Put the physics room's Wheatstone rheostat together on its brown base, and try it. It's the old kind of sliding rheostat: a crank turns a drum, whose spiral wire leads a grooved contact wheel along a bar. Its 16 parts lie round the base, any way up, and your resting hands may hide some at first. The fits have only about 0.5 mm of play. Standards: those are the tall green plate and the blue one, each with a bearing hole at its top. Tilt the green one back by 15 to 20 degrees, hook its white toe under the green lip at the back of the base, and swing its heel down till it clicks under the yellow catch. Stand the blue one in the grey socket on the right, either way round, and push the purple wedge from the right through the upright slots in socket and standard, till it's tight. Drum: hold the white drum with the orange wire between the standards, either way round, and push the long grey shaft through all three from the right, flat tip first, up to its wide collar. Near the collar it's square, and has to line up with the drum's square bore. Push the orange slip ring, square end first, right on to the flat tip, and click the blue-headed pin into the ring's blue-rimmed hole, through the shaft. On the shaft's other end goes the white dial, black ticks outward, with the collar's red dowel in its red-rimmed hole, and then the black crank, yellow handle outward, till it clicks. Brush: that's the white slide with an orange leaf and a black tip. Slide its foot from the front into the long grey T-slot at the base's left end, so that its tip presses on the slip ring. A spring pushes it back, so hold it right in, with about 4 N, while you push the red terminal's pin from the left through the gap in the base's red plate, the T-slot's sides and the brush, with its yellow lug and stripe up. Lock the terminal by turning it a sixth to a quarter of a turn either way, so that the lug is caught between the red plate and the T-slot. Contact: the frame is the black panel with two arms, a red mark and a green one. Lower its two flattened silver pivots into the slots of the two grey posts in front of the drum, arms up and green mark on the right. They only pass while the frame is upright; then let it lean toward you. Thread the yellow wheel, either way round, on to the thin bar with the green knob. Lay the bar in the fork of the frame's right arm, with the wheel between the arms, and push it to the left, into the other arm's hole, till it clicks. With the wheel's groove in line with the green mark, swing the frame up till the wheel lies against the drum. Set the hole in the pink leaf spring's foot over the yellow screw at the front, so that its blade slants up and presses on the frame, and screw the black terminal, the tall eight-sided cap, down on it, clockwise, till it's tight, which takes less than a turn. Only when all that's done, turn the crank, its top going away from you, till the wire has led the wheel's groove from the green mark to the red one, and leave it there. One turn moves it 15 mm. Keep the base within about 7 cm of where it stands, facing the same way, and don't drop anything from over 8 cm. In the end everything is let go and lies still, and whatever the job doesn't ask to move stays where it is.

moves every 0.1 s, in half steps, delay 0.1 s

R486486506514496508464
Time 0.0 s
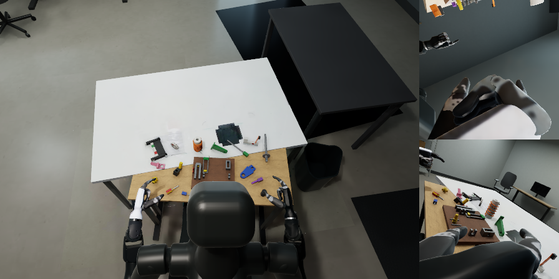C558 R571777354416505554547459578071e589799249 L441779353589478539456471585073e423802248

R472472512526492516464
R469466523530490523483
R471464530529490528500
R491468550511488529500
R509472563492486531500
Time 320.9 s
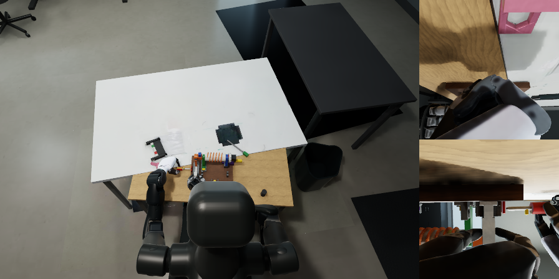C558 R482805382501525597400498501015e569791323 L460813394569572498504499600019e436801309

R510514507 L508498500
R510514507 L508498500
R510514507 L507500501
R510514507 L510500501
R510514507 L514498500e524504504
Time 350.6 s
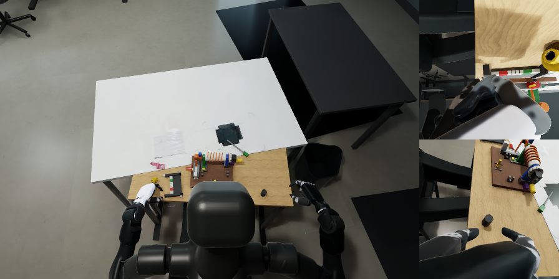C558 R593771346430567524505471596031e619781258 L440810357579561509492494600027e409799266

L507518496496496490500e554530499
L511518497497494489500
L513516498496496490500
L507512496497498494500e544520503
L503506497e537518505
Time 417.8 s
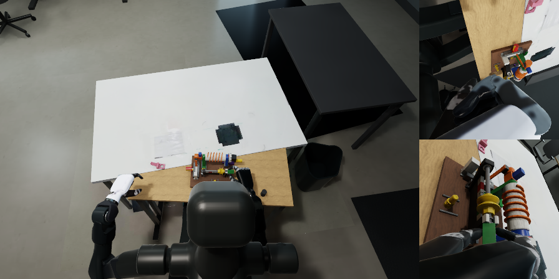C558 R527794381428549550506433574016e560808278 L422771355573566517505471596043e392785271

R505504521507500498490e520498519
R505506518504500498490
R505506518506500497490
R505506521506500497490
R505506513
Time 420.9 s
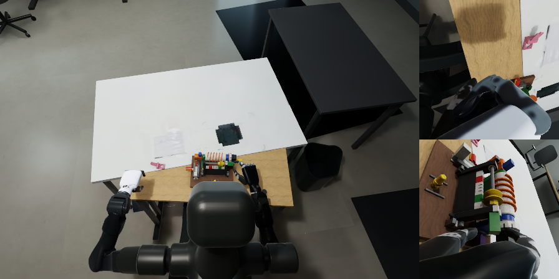C558 R537792386427544552504426568038e574806282 L421783364542590515509479597043e393784281

R570478459487502496500 L512520528498496523500e532524547
R570472453486502498500 L512522531498496523500e541530547
R553480470491504497500 L513512524499500513500
R550478470491504497500 L513518524499500513500
R554476463487502499500 L503524525499498521500
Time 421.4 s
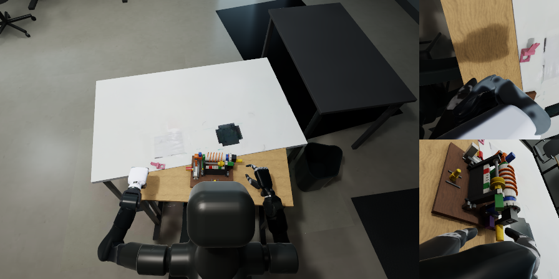C558 R549789378428550548504434575038e585804277 L423788369527595515509482598043e397787289

R565470455487502499500 L504532528496496524500
R552478469494502497500 L506522520496498516500e535522525
R549480469493502496500e525490480 L506520522496498516500e537524525
R554478463486502498500e525488480 L505524527498496520500
R565468457486504500500 L508534530496498524500
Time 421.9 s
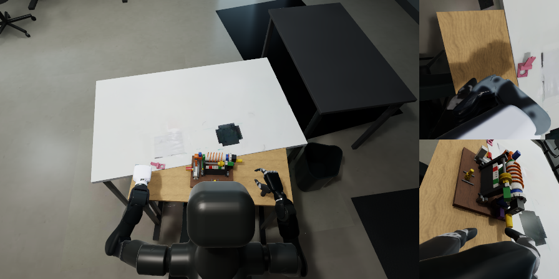C558 R560785370428556541503443582038e594801272 L422794374508599514509485598043e403791294

R547476471493504499500 L509522520496500516500
R547480471493502496500 L510520524496498516500
R553478462487502499500e529482484 L506520531498496523500
R567474456484502496500e536478482 L514528535496498524500
R547476473491504497500 L513518524498498514500e539516523
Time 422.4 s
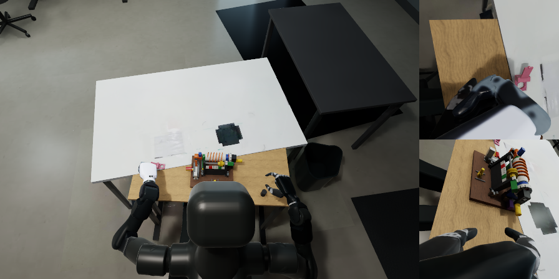C558 R571780361428560534504454589038e602796268 L423800380490599511509489599043e409793299

R546478472491504497500 L516512529496498513500e543514530
R551474463489502497500 L521510536496496518500
R560476460487502496500e539470482 L526510542496498518500
R547482473491502495500e521484492 L525506532497500511500
R535484481494502497500 L518502525497500509500e540508524
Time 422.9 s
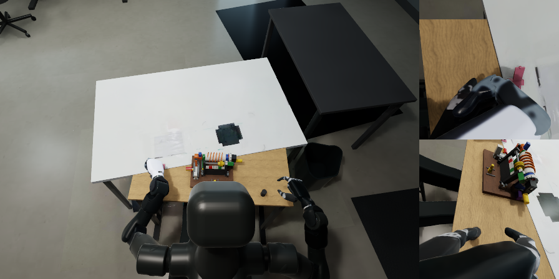C558 R583776353429564529504463593038e610790264 L426804387476597508508494599043e417795305

R529484481494502500500 L512500522499498510500e543510519
R531486479493502499500 L516504521499498507500
R529488484494502497500 L516502518497500506500
R521490487 L509500514
R515492490497502500500 L504496510e528510505
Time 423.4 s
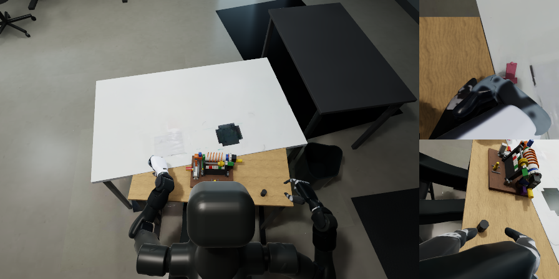C558 R589773349429566525504468595038e614787262 L428805391470595506507496600043e424797309

R514494491 L502496504e528512499
R517492491497502500500e522476482 L504500501
R515492490e525472480 L504502501
R518494490497502497500
R513496493
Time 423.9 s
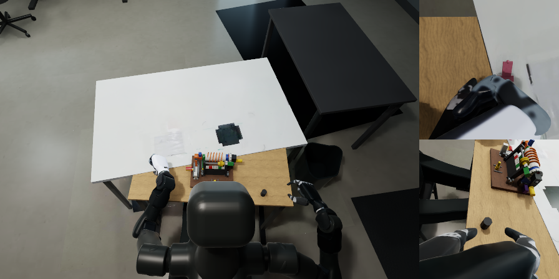C558 R592772347429566523504471596038e617783260 L429804392469595506507496600043e427798310

R507496496
R503496497 Le511506497
R501496499 Le511506497
R500496500
R500496500
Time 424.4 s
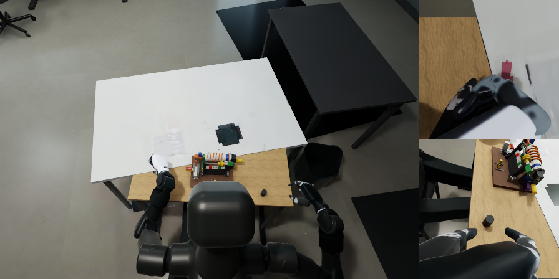C558 R593772346429567523504472596038e618782259 L429804392469595506507496600044e429798310

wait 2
L509508520499498513500
L521514539496496524500
L526512533496500516500
L525512532500500511500
L509516528503498514500
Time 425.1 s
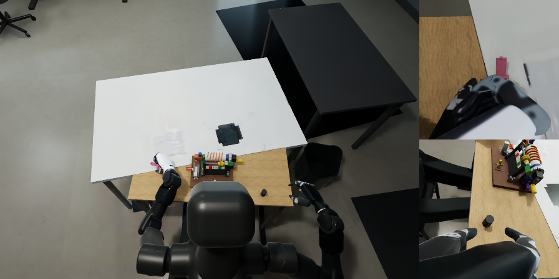C558 R593772346429567523505472596038e618782258 L431808396458591503506500600044e433798313

L505526524499498513500
L505522515499500507500e530508498
L499516510e525510494
L499518501
L496520499
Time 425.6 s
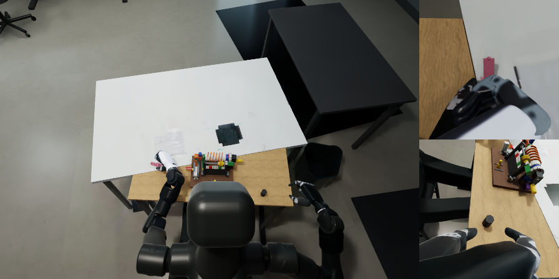C558 R593772346429567523505472596038e618782258 L431812401451587504505499600044e438799314

L493516499501498501500
L492514500
L493514499
L496510499
L496502499
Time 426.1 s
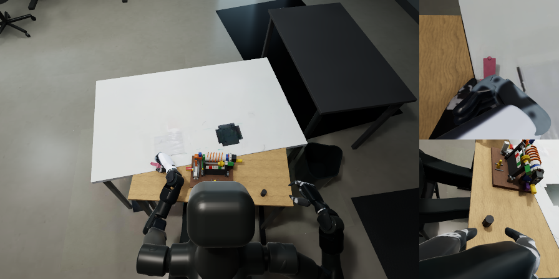C558 R593772346429567523505472596038e618782258 L429815400450587503504499600044e438799313

hold
hold
hold
L499498501500500500460
L500500500500500500460
L501500501500500500475
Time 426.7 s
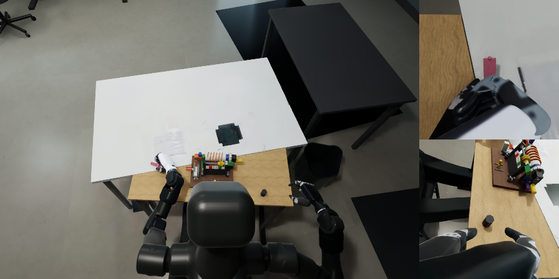C558 R593772346429567523505472596039e618782258 L429816400450587503504499600029e438800313

L501500501500500500476
L500498500500500500476
L500498500500500500476
L500488500
L500476500
L501468501
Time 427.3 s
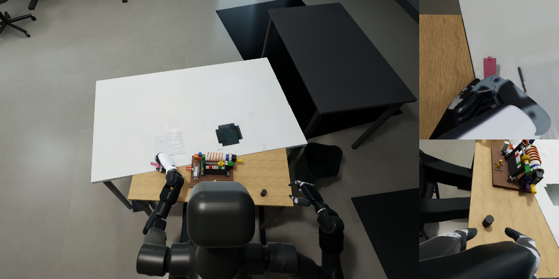C558 R593772346429567523505472596039e618782258 L430815400450587503504499600029e438799313

L502464504
L499462504
L500462503
L500474503
L500486503
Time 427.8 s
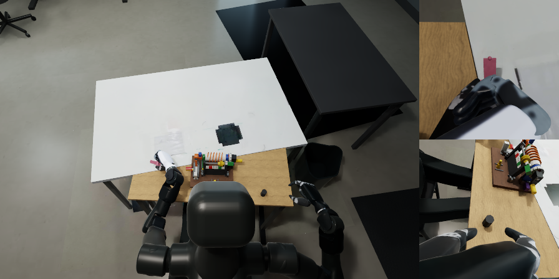C558 R593772346429567523505472596039e618782258 L430809400450587503505499600029e437798315

L499496501
hold
hold
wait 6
L527486492500514500490
L552472483500528497490
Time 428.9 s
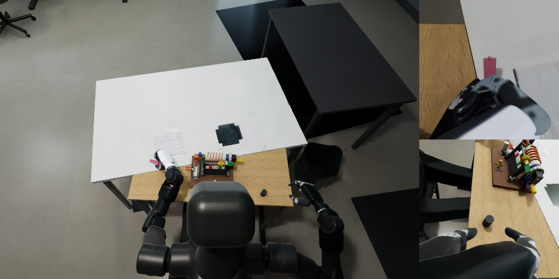C558 R593772346429567523505472596039e618782258 L431807400451587504506499600029e437798315

L545474485501524499490
L542480482501522501490
L552480480499528504490
L550480482500526503490e468488502
L550476482500526503490e461482509
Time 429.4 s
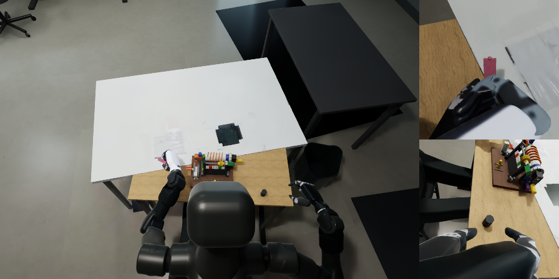C558 R593772346429567523505472596039e618782258 L445800396454587516531499595029e434798314

L549470483500528506490
L542466490504524504490
L552476486503528500490e466478515
L560482480501534499490e455470515
L534482488503524503490
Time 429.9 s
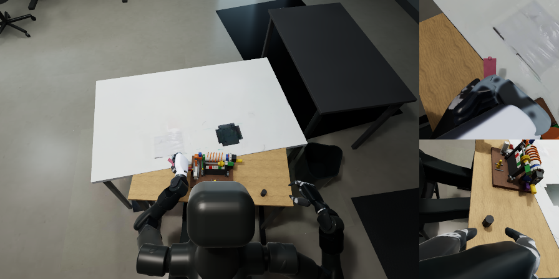C558 R593772346429567523505472596039e618782258 L457796392457587525551500586029e428795316

L529482489504522501490
L549486483501532499490
L567488476503540497490e458464518
L566488477503540497490e452456524
L558482480506540500490
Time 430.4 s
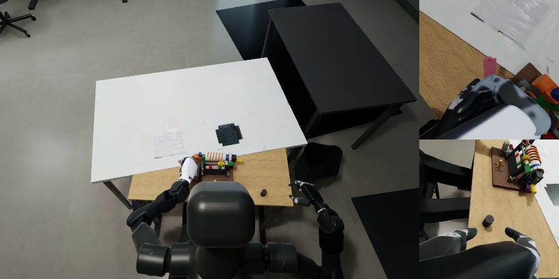C558 R593772346429567523505472596039e618782258 L470794387467587536572499569029e421790318

L556478482506538500490
L563488480504540498490e474462525
L567494479503540500490e474454530
L563500486503538503490
L566506491503538503490
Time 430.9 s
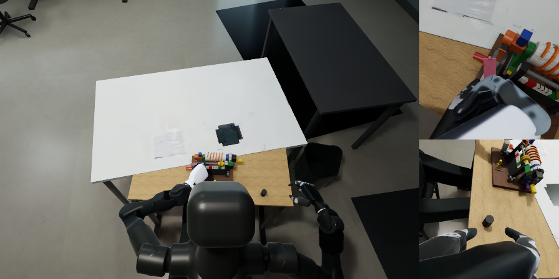C558 R593772346429567523505472596039e618782258 L488791380484587548593496538029e414781324

L542508496501524501490
L545516493499524504490e499466533
L555518492499528504490e504458540
L547510497502524504490
L535504503501518501490
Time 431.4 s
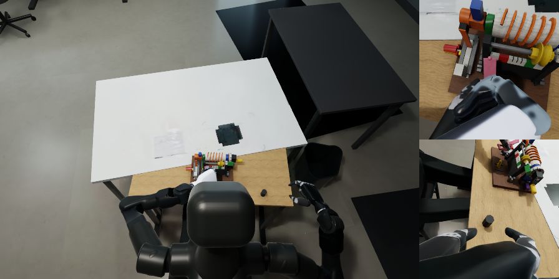C558 R593772346429567523505472596039e618782258 L499796377492587549599500516029e414775329

L535508498500518500490
L532512495500518500490e506470525
L528512496500516500490e505468527
L518504504501510501490
L510502510503506500490
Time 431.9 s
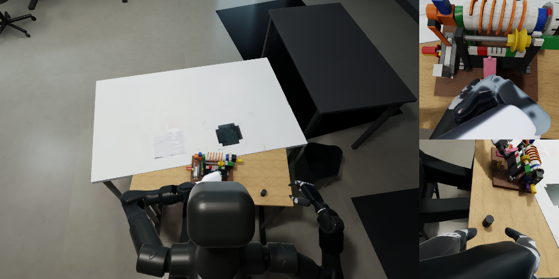C558 R593772346429567523505472596039e618782258 L506798376499587550600500502029e416771334

L510508507
L509514505500506500490e502488510
L509514505e503484511
L507510507501506499490
L507504507
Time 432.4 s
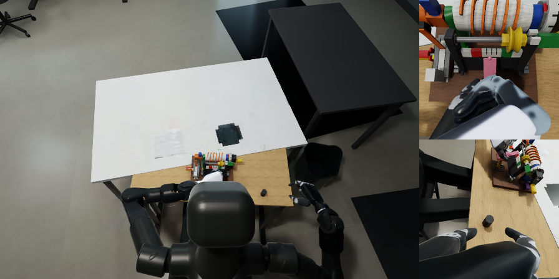C558 R593772346429567523505472596039e618782258 L508801377501587550600500497029e416768336

L503502506
hold
hold
hold
hold
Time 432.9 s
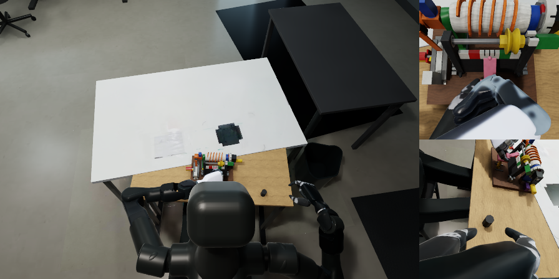C558 R593772346429567523505472596039e618782258 L508801378502587550600500497029e417768336

hold
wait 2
L500504500
L499508501500500497490
L499508501
L497506500
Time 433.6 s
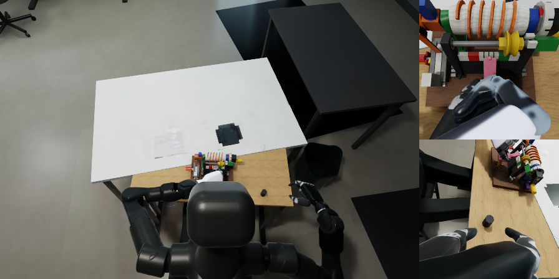C558 R593772346429567523505472596039e618782258 L509801379503586551600498496029e417768336

L499504499
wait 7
L500500497
L501500496
L501504499
L501506499
L500508500
L499508499
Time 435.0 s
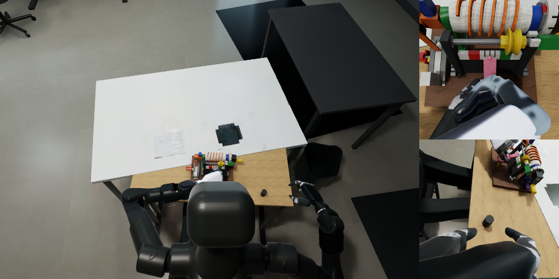C558 R593772346429567523505472596039e618782258 L508802379503586550600498497029e416769335

L499508501
L500508500
L500512500
L501514499
L501516499
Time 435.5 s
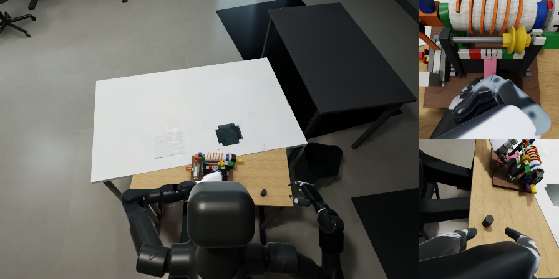C558 R593772346429567523505472596039e618782258 L508805379503586551600499497029e416770334

L501516499
L501516499
L501516499
L503516500
L501516499
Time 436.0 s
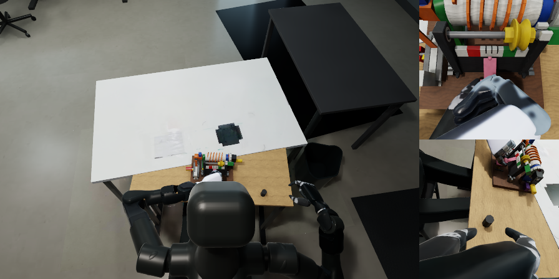C558 R593772346429567523505472596039e618782258 L508807379503586551600498497029e417771334

L499520499
L500518500
L500520500
L500518500
L497514500
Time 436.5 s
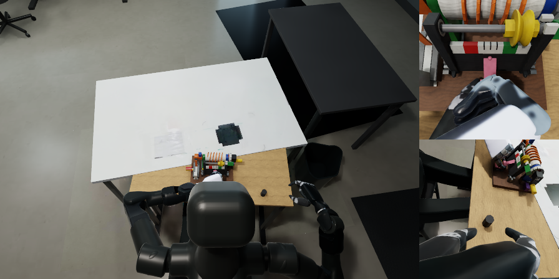C558 R593772346429567523505472596039e618782258 L508811379504586551600498496029e417773333

L497508500
L497506500
L497506500
L497506500
L500500500
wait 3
L503500500500506500490
L503504500501512499490
L500508500500508500490
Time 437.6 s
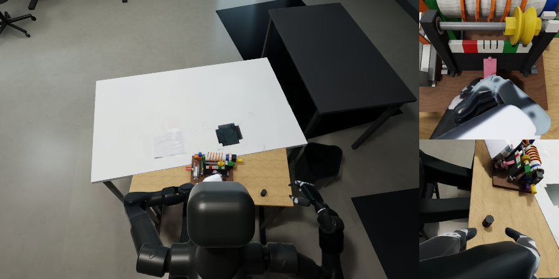C558 R593772346429567523505472596039e618782258 L508811379506586551600497494029e417774332

L496510499
L493514496499496501490
L490512493500492503490
L491512492499488501490
L493514493499486501490
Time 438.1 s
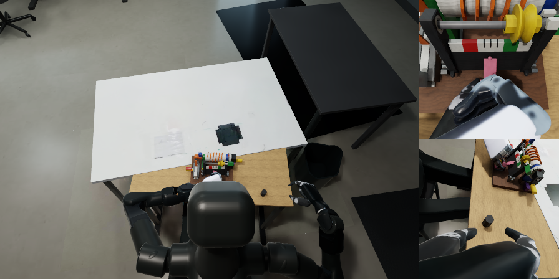C558 R593772346429567523505472596039e618782258 L508812379505585552600497496029e417774332

L497516494499492501490
L498520496497504500490
L496524499494518503490
L494526500493520507490
L493526499493512510490
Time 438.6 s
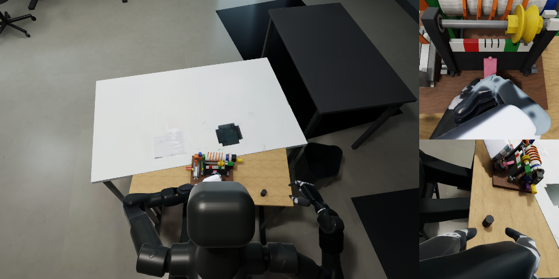C558 R593772346429567523505472596039e618782258 L508812379508585552600495493029e417774331

L496526493495504509490
L497528486496502507490
L497530477496502507490
L500500500500500500490
hold
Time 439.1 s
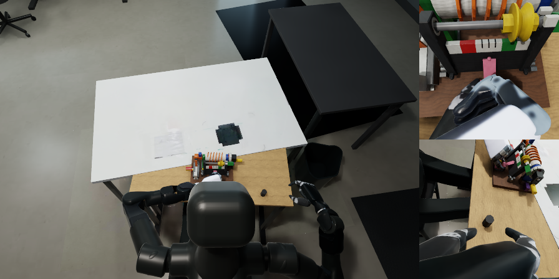C558 R593772346429567523505472596039e618782258 L508812379508585552599497490029e416773333

L499504499
L499504499
L499504499
L499504499
L499504499
